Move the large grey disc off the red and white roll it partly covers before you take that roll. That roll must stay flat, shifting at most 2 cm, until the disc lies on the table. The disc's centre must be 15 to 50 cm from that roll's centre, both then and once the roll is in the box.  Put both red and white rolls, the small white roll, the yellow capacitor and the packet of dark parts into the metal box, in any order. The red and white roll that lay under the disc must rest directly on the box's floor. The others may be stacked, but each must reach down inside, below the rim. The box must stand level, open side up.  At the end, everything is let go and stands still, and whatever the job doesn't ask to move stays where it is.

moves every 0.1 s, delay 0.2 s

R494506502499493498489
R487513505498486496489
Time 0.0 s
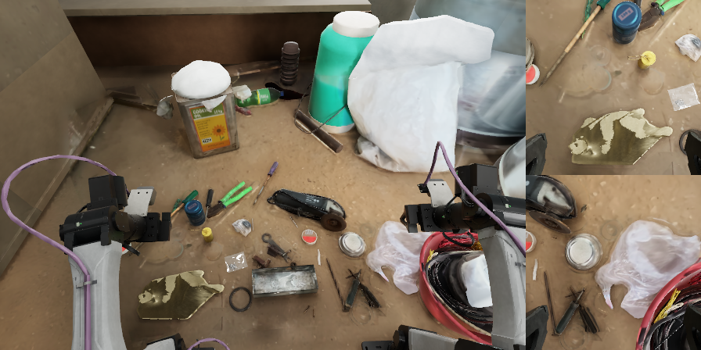C550 R604654340498589546600500504090 L425657331499588548600500503090

R482519507497481494494
R479520508497478493500
R480520509498477492500
R480520510498476492500
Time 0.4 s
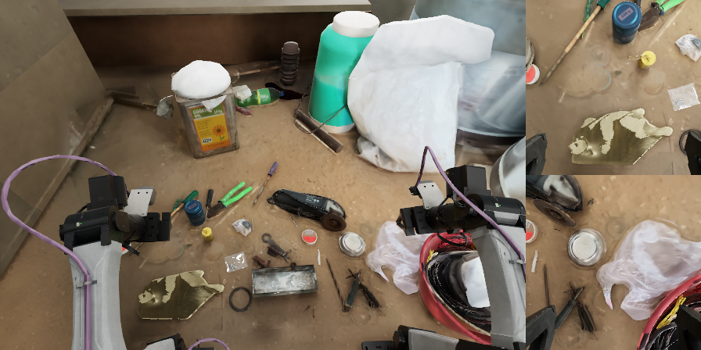C550 R599659340494590543598497519080 L425657331499588548600500503090

R481520510498476491500
R480520510498476491500
R481520510498476491500
R481520509498476492500
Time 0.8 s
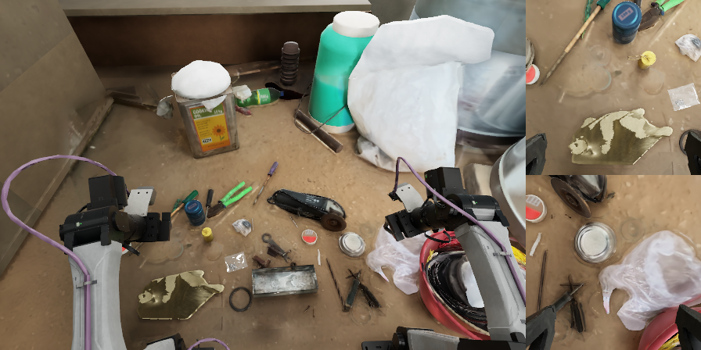C550 R591667343491592538589491544080 L425657331499588548600500503090

R481520509498476492500
R480521508497476492500
R479521508497475492500
R480521508497475492500
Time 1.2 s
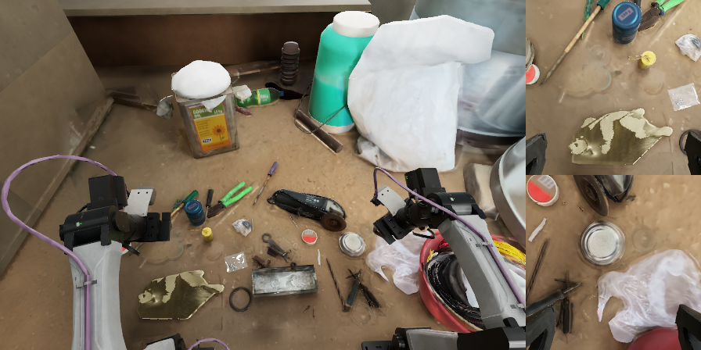C550 R586672345490594534578487561080 L425657331499588548600500503090

R480522507497475492500
R480522507497476491500
R480522506497476491500
R480522506497476492500
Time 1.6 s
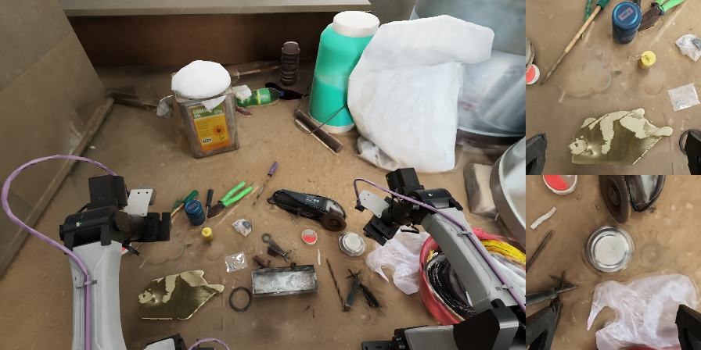C550 R579679347489595528560484578080 L425657331499588548600500503090

R481522506497476492500
R481523506496475492500
R481523505496475492500
R481522505496475492500
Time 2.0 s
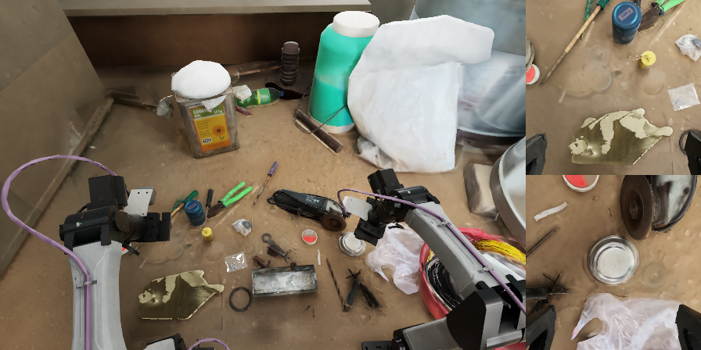C550 R572686349490597522537483591080 L425657331499588548600500503090

R480520505497475492500
R480519506497475492500
R480518507498475492500
R480516509498475492500
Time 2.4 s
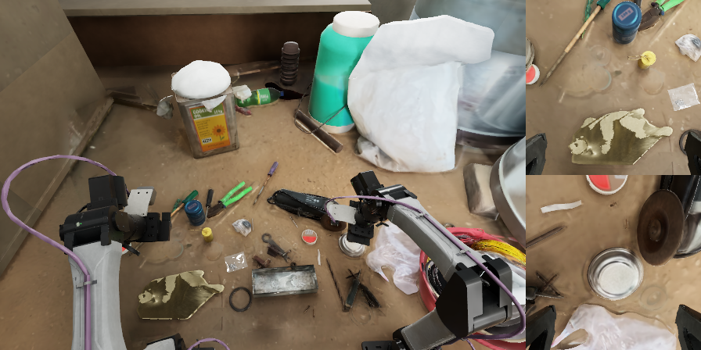C550 R567693350493598516516485598080 L425657331499588548600500503090

R480515509498475492500
R479516508497475492500
R480517507497475492500
R480518506497475492500
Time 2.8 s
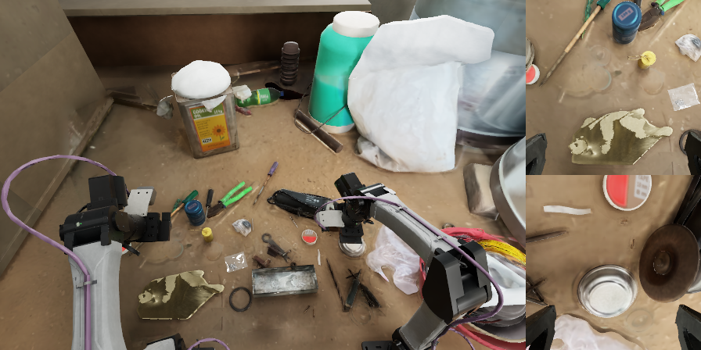C550 R560700353496599513488487598080 L425657331499588548600500503090

R481518506496475492500
R481518506496475492500
R481518506496475492500
R482518504496475491500
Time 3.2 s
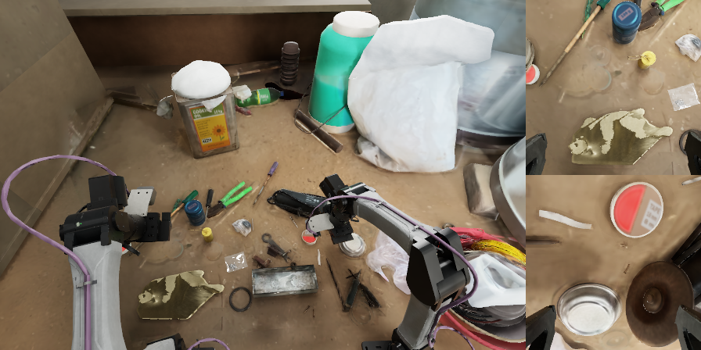C550 R554706355500600510468491594080 L425657331499588548600500503090

R488512501497481493500
R489511500496483494500
R491510500496484494500
R490511501496484494500
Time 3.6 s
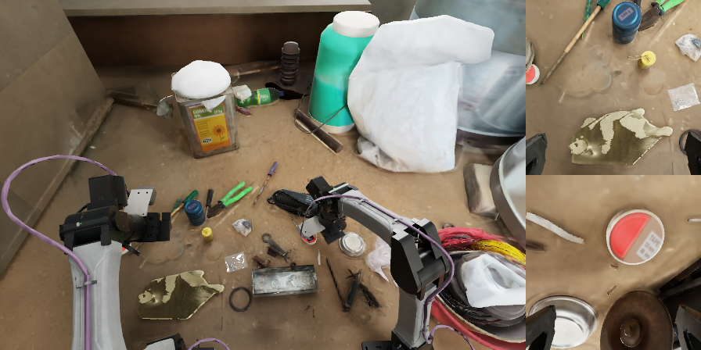C550 R550711356504600508450494586080 L425657331499588548600500503090

R493510497495487494500
R495509496495489495500
R496507496496490495500
R496507495496490495500
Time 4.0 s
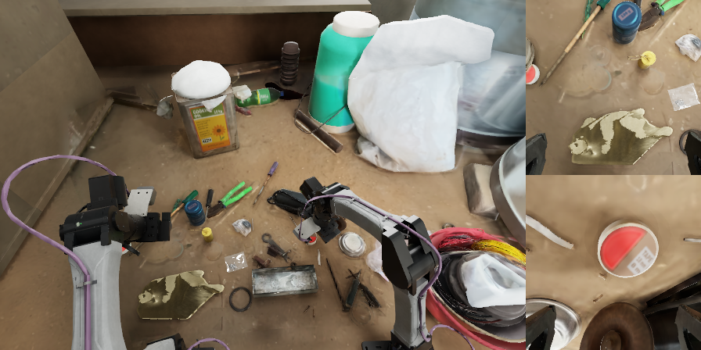C550 R546714359506599509440496580080 L425657331499588548600500503090

R495508494495490494500
R494509495495490495500
R495509495495490494500
R499507493495492495500
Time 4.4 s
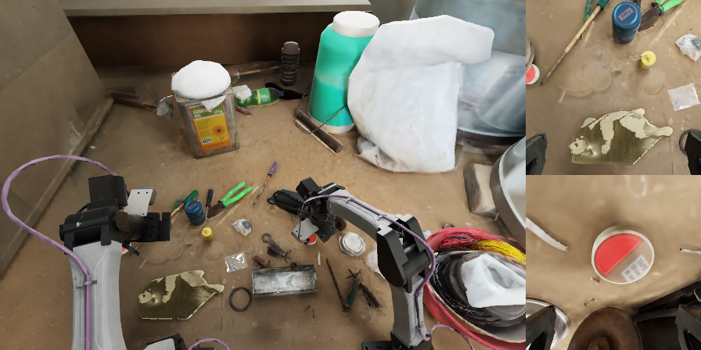C550 R544716360507599509433498575080 L425657331499588548600500503090

R500504492495495496500
R502503492496496496500
R502502492496497496500
R502503492495497496500
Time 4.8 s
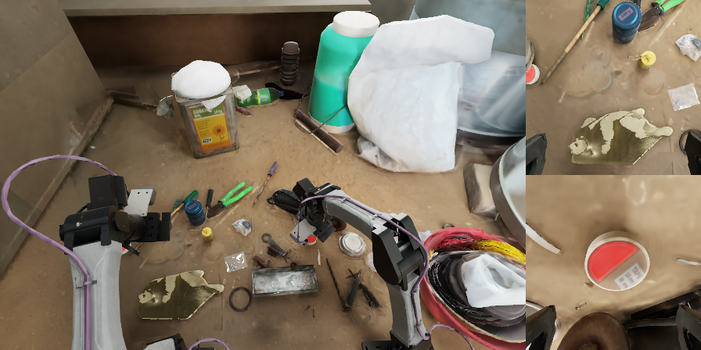C550 R544716360508599509431499572080 L425657331499588548600500503090

R502503492495498497500
R502503492496498497500
R502502493497499498500
R501501495
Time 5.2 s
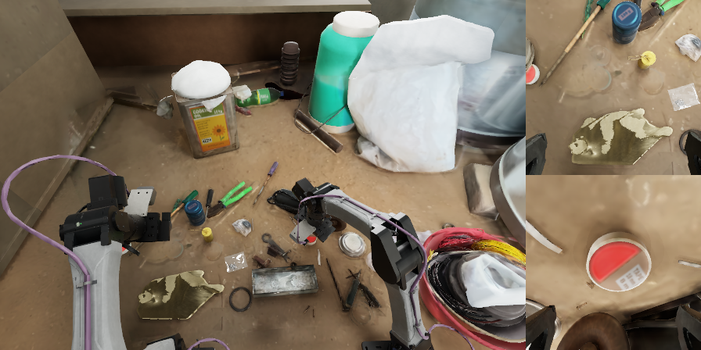C550 R544717359510599507430502571080 L425657331499588548600500503090

R501501498
hold
hold
hold
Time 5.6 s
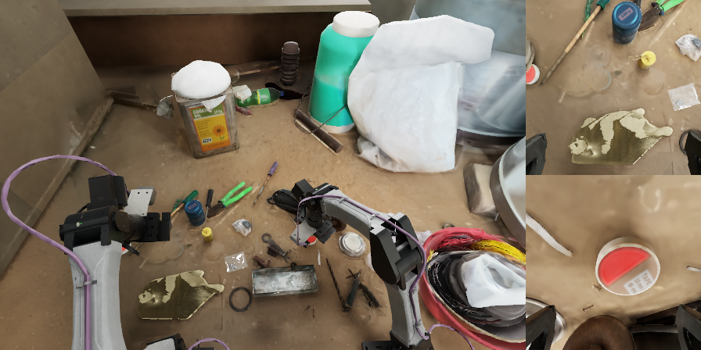C550 R544717358511599505429504570080 L425657331499588548600500503090

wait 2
R497508504
R495516508
R494522509
R493522510
R493516509503500502500
